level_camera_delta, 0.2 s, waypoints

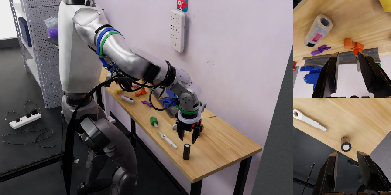R 128 505 649, 6 99 13, 88 1 -47, 32. L -72 538 1073, 60 80 -2, 4 0 100, 31. Camera 585, 0 48 88, 100 0 0

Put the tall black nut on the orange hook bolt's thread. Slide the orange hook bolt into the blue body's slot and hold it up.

R500506500499489500500 L505504501499500500499
